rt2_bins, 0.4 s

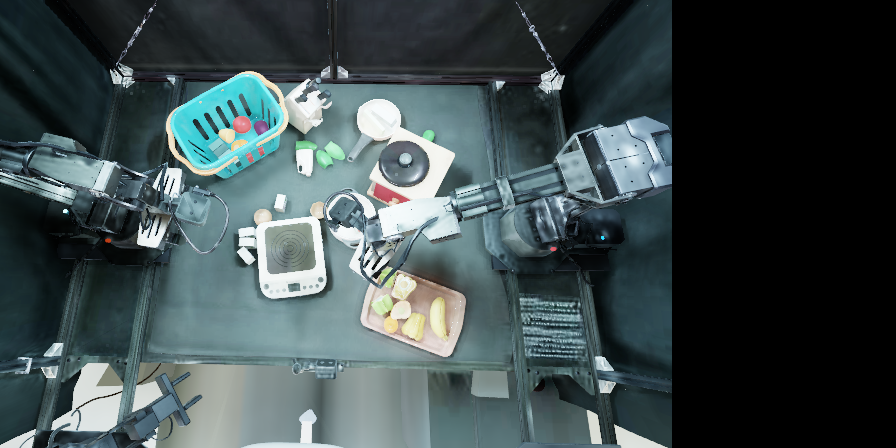R -80 -106 105, 0 -1 -100, -81 58 -1, 59. L -32 283 151, -4 -25 -97, 99 -16 0, 63. Camera -234 -28 876, 27 2 -96, 2 -100 -1

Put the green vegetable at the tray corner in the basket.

0 121 121 126 128 128 128 14 128 128 128 128 128 128 0
